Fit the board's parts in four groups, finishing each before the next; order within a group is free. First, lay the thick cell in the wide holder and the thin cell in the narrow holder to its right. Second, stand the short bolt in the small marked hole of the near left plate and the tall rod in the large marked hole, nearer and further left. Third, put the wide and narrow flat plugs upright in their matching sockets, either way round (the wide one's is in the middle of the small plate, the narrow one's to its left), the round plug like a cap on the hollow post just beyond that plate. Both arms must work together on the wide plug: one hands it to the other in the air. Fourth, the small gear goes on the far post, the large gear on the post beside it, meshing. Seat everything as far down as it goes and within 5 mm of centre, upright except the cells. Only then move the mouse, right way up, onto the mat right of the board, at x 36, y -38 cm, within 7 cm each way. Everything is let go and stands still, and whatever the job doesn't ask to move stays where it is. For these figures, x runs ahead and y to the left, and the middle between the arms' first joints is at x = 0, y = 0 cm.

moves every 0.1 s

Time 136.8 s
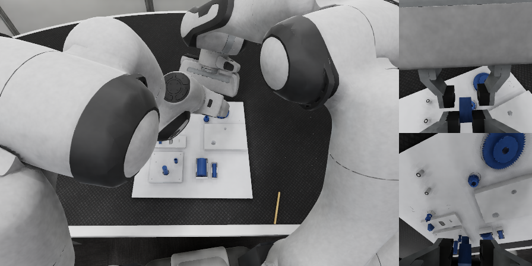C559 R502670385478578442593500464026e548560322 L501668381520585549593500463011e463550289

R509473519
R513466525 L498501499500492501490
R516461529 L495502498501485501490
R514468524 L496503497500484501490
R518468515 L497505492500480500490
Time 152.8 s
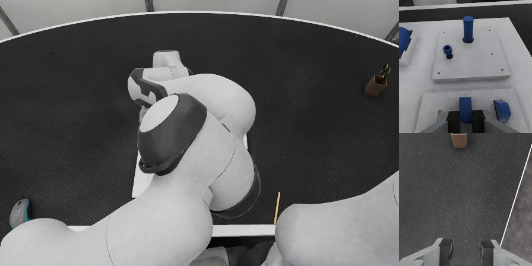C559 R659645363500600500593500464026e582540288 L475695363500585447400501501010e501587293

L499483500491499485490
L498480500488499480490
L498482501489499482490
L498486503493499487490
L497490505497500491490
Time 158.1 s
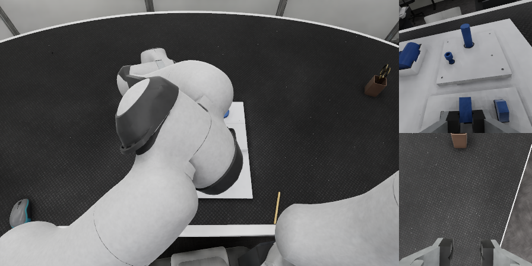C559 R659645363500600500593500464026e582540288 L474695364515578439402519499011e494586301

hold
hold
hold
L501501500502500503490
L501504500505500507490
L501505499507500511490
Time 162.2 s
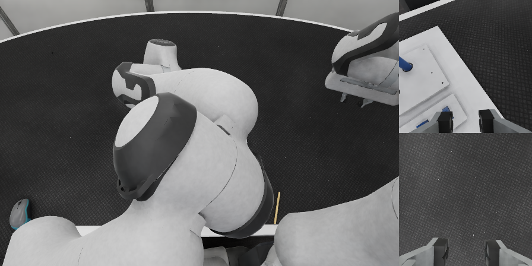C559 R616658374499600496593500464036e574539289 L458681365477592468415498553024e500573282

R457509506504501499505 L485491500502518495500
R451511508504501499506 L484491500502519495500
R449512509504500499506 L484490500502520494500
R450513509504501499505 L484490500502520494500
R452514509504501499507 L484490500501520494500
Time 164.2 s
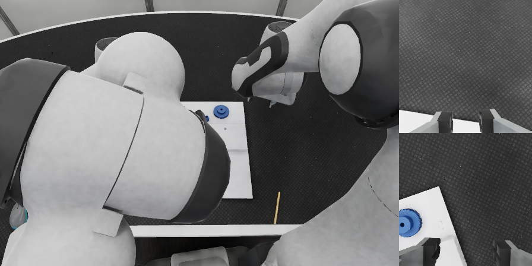C559 R549675387501600497594498465051e558545303 L434670367480598497484500599024e480553280

R455518519503501501500 L484490504500520492500
R454519519503502500500 L485490504500520492500
R454519520503502500500 L485491504500520492500
R467515516503501500500 L490493503500515493500
R468516516503501500500 L490493504499516493500
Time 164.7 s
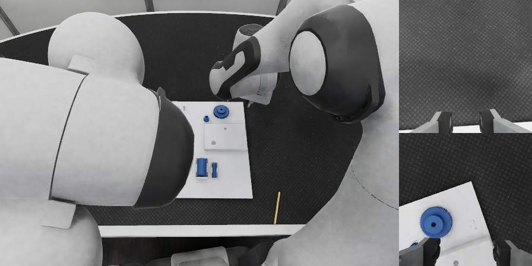C559 R533680391501600497593498464051e552549309 L428668368486599500504500600024e471548280

R470516515503501500500 L490493504499516493500
R469516515503501500500 L489492504499517493500
R473514513503500501500 L490493505500514494500
R478516512503500501500 L487491505500516493500
R483517511503501501500 L486490506499518493500
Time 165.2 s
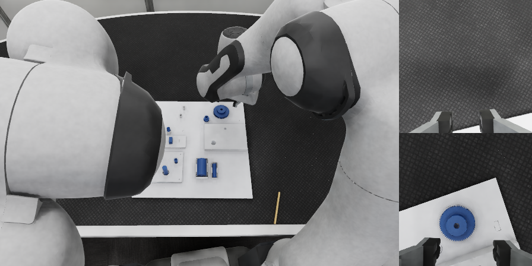C559 R523684393501600497593498464051e548553313 L424666368491600501520501598024e464546280

R487517510503501500500 L485490506499518493500
R491514508503501500500 L489490506500514494500
R494510506503501500500 L492490507499512495500
R496506506504501501500 L493490507499512495500
R498504505504500501500 L493491507498512496500
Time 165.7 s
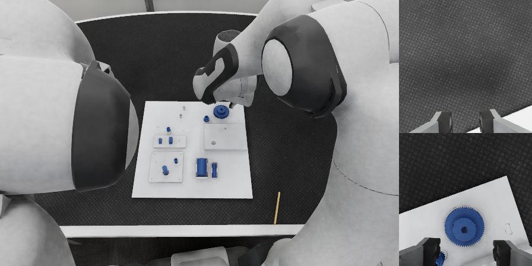C559 R521687395501600497593498464051e546555316 L420665368495600502535500594024e458544280

R498503505504500501500 L491491507498512495500
R499503504503500501500 L491490506498512495500
R499503502 L492490506497511495500
R499502501 L495491505498508496500
L497492505498505496500
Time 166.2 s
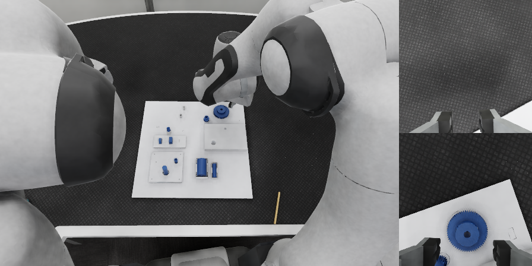C559 R520688396500600500593500464051e546556317 L417664369497600502544500590024e456543280

L499493505498504497500
L499494505498503497500
L499494505498503497500
L499494504498503497500
L498495504498502498500
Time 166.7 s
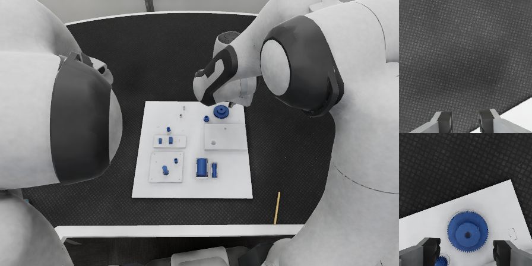C559 R520688396500600500593500464051e546556317 L417663369499600501546500589024e455543280

L499496503
L500498501
hold
hold
hold
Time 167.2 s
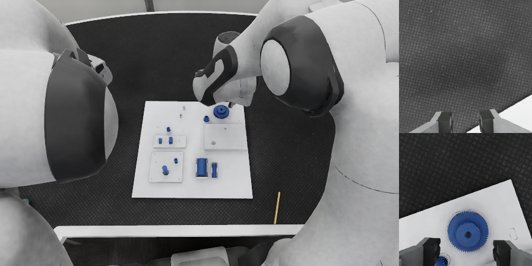C559 R520688396500600500593500464051e546556317 L417662370500600500546500589024e454543280

hold
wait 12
R501507499
R501513499
R501516499
R500519501
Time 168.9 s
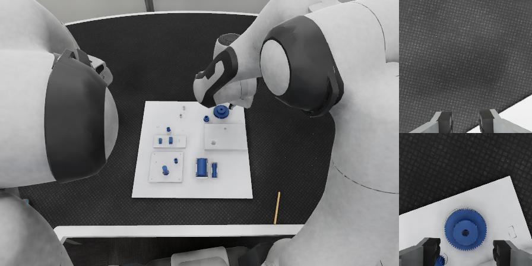C559 R521689394500600499593500464052e546556317 L417662370500600499546500589024e454543280

R499521503
R499521504
R499519505
R499518506
R498517506
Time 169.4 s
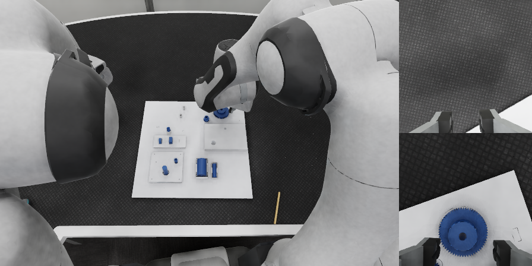C559 R521693394500600499593500464052e545558319 L417662370500600499546500589024e454543280

R498516507
R498515507
R498513508
R498511508
R498510508
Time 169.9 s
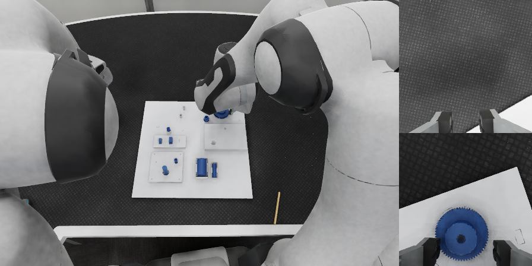C559 R521695393500600499593500464052e545559320 L417662370500600499546500589024e454543280

R497509509
R497509509
R498508508
R498507506
R499504504
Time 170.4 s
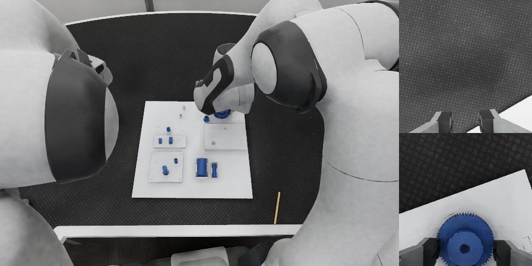C559 R520697395500600500593500464052e545561321 L417662370500600500546500589024e454543280

R499501502
hold
R500498499
R500498499
R501498498
R501498498
R501498498
R501498498
R501498498
R501498498
R501498498
R501498498
R501498498
R501498498
R501498498
R501498498
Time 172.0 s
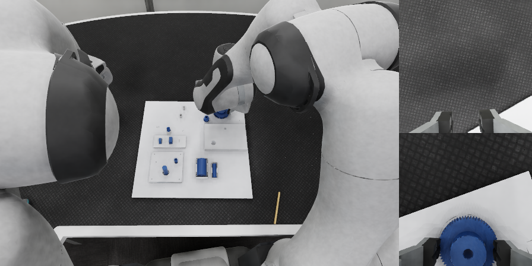C559 R520698396500600500593500464052e544562322 L417662370500600500546500589024e454543280

R501499498
R501499499500500500469
R500500499500500500469
R500500500500500500481
R500500500500500500489
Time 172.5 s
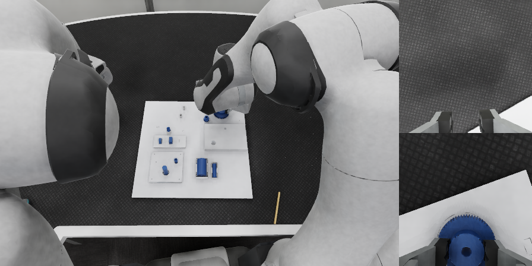C559 R520697395500600500593500463032e545561321 L417662370500600500546500589024e454543280

R500500500500500500489
R500500500500500500489
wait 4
R497486500
R494472500499500501490
R480468498498499503490
R468469495496499504490
R460474493495499505490
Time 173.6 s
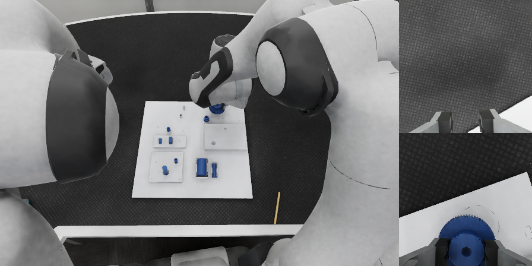C559 R514689395496600499593503464032e545557318 L417662370500600500546500589024e454543280

R456484492495499506490
R453491495495499506490
R453496497494499506490
R451498499494500506490
R452500501494500505490
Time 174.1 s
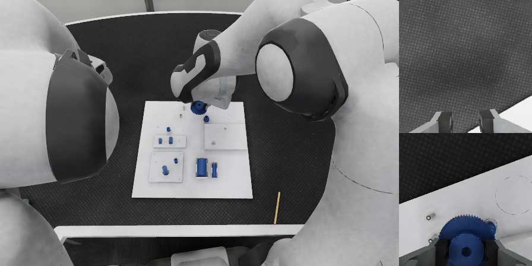C559 R498684390488599494593509465032e544556316 L417662370500600500546500589024e454543280

R455503503495500505490
R465507505496500503490
R471512505496500503490
R475515506496501502490
R477516506496501502490
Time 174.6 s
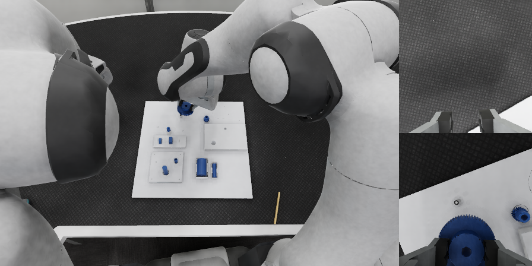C559 R487684389483598491593513466032e542558317 L417662370500600500546500589024e454543280

R483518506496501501490
R487519506497501501490
R491517507
R493517507
R494517507
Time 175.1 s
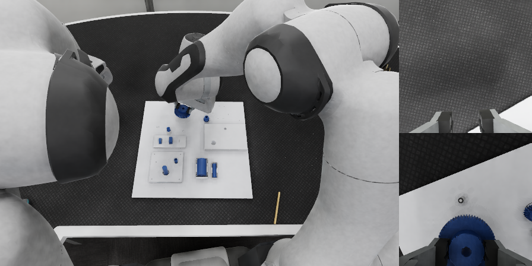C559 R485687388482598489593513465032e540560319 L417662370500600500546500589024e454543280

R494516507
R494516508
R494515508
R494514509
R494512509
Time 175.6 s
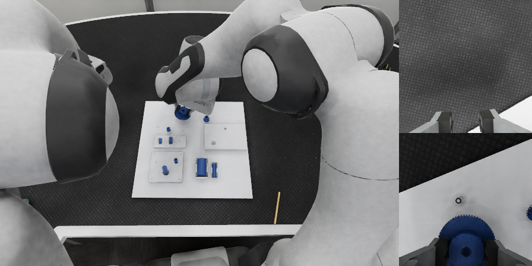C559 R485689388482598488593513465032e540562320 L417662370500600500546500589024e454543280

R494511509
R494510509
R494509508
R495509507
R496507505
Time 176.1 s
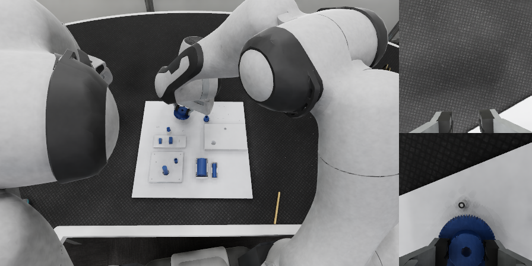C559 R484691389481598488593513464032e539563322 L417662370500600500546500589024e454543280

R497504503
R499501502
hold
R502498500
R502498499
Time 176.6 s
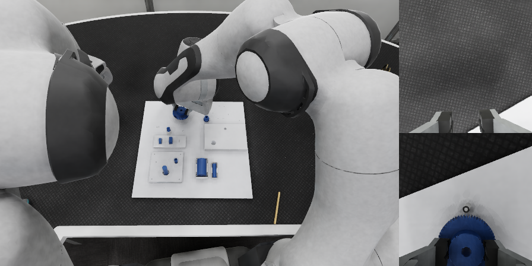C559 R483693391481598488593514465032e539565323 L417662370500600500546500589024e454543280

R502498499
R501498498
R501498498
R501498498
R501498498
R501498498
R501498498
R501498498
R501498498
R501498498
R502499498
R502499498
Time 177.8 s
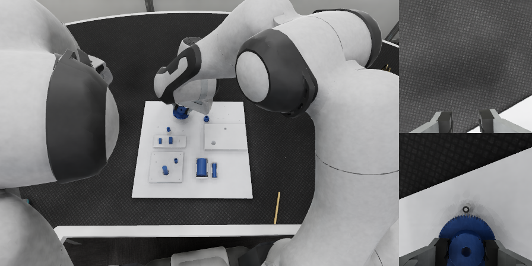C559 R483692391481598489593514465032e539564322 L417662370500600500546500589024e454543280

R501500498
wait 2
R500501499
R500502499501500499490
R500503500
R500504500
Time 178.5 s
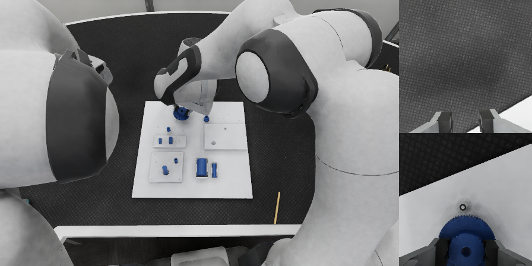C559 R483692390482598488593513465032e538564322 L417662370500600500546500589024e454543280

R500504501
R500504502
R500504502
R499504502
R499504502
R499503502
R499503502
R499503502
R500503502
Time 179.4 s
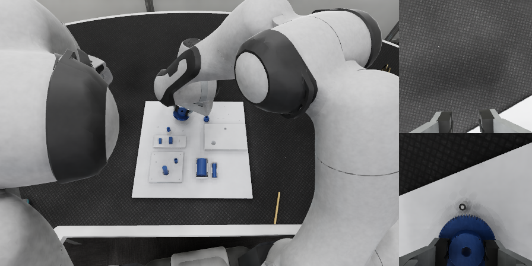C559 R483693390482598489593513465032e538564322 L417662370500600500546500589024e454543280

R500503502
R500503502
R500503501
R499503501
R499502501
R499502501
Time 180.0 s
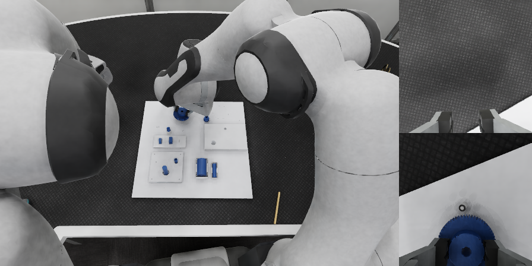C559 R483693390482598490593513464032e538564322 L417662370500600500546500589024e454543280

R499502501
R500502501
R500502501
R500502501
R500502501
R500502501
R500502501
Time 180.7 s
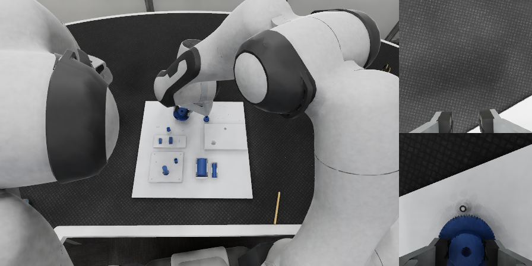C559 R483693390482598490593513465032e538565322 L417662370500600500546500589024e454543280

R499502500
R498502499
R497502499
R496503498
R496503498
R495504498
R496504498
R496505498
R497501499
R498498499
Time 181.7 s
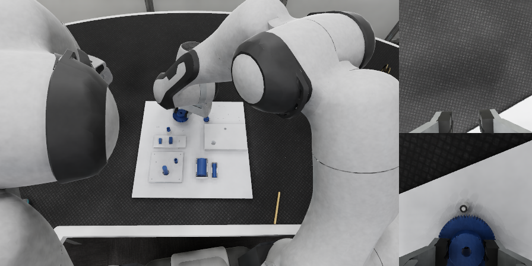C559 R482695390483598490593513465032e537566323 L417662370500600500546500589024e454543280

R498497499
R498497499
R498497499
R498497499
R498497499
R498497499
R498497499
R498497499
R498497499
R498497499
R498497499
R498497499
R498497499
R499498500502500497490
R500499500504500494490
R499499500505500492490
R499500499506500490490
R499501499507500490490
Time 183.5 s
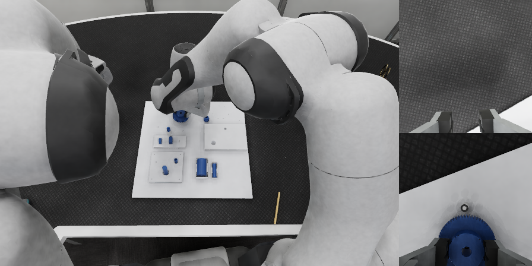C559 R482695390490599494593507465032e533566321 L417662370500600500546500589024e454543280

R500502499507500490490
R500503499507500491490
R500504499506500493490
R500507499504500496490
R500509500503500498490
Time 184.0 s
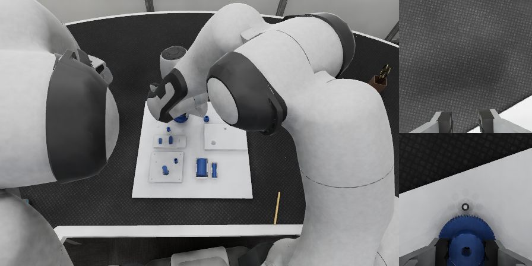C559 R482695389500600500594500465032e528566318 L417662370500600500546500589024e454543280

R500509500
R500509500
R500509500
R500509500
R500509500
R500509500
R500509500
R500509500
R501510500
R502510501
R502511501
R502511501
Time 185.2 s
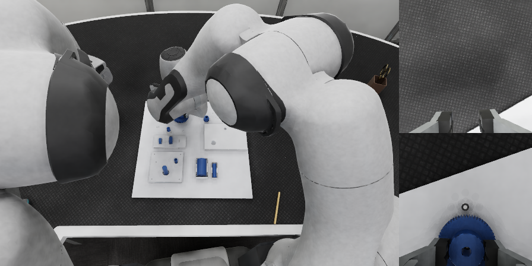C559 R482696389501600500594499465032e528566317 L417662370500600500546500589024e454543280

R501511501
R501510501
R502509501
R502509501
R502509501
R501508501
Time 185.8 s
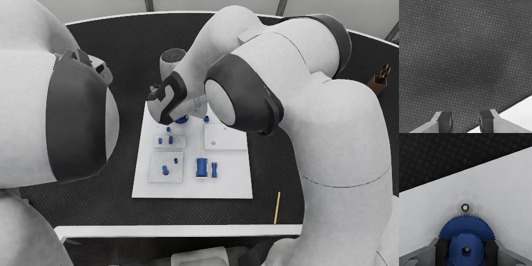C559 R482697389501600501594500465032e527566318 L417662370500600500546500589024e454543280

R502506501
R502505501
R502505501
R504500499
R506495498
R506495498501500500514
R506495498500500500513
R506495498500500500512
R508496498
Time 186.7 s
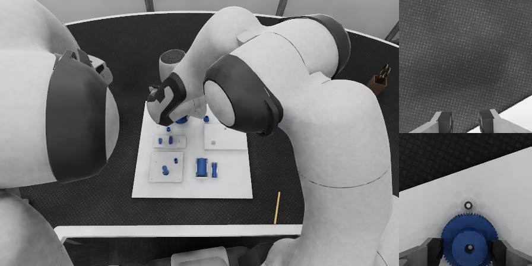C559 R481697389500600502594501466045e527566318 L417662370500600500546500589024e454543280

R509496499
R510496499
R515485498499499499500
R519474498499497500500
R531471496499494500492
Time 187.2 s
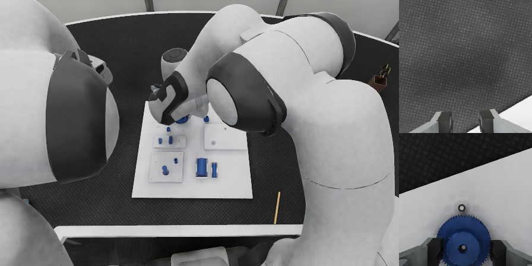C559 R483695390500600502594501465042e529565317 L417662370500600500546500589024e454543280

R541473493499491500492
R545479490498490500500
R543485489498490500505
R536490489498490500500
R527492490499491500500
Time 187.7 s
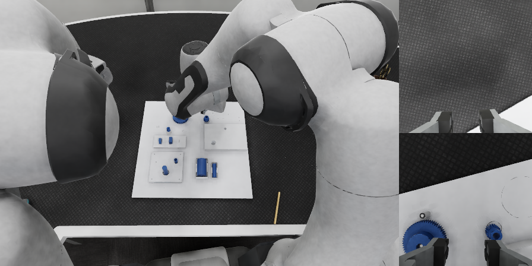C559 R498689389501600501596500473035e536558314 L417662370500600500546500589024e454543280

R521494492499492501500
R516494493499493501500
R512495495499494501500
R510497496499494501500
R508499497500495501500
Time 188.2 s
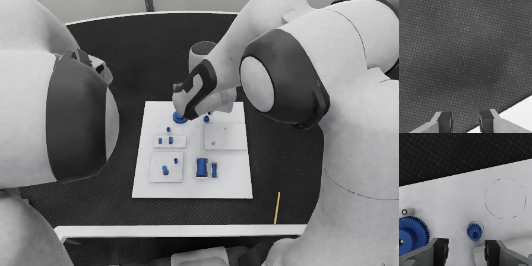C559 R504689387501600500597499477035e539556314 L417662370500600500546500589024e454543280

R508502498500495501500
R508503498500494501500
R507502499499495501500
R505501499499496501500
R502500500500496501500
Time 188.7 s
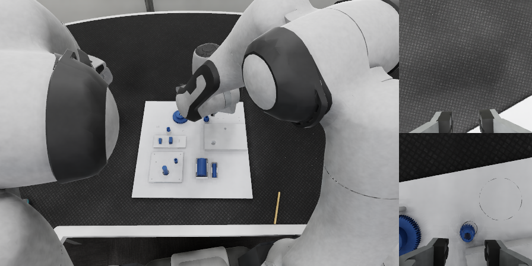C559 R506690387501600500598499479035e540556314 L417662370500600500546500589024e454543280

R501499500500496501500
R500499500500497501500
R501499501500497501500
hold
hold
